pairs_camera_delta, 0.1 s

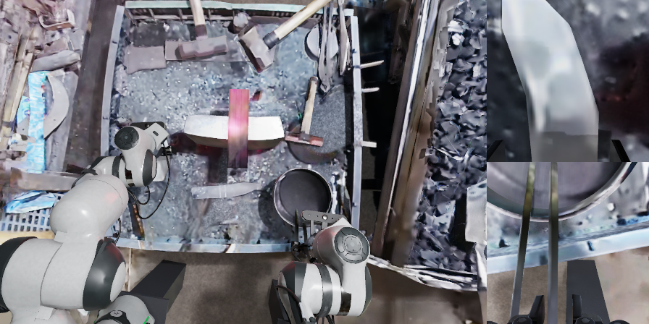R 200 273 889, -3 31 95, 99 14 -1, 26. L -333 -32 1148, -2 10 100, 100 -5 2, 86. Camera 1160, 0 -8 -100

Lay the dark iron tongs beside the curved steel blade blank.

R: position x=+0 y=+0 z=+0 grip=-1 | L: position x=+4 y=-3 z=+10 rotation rx=+1.1 ry=+0.9 rz=-1.0 grip=-1
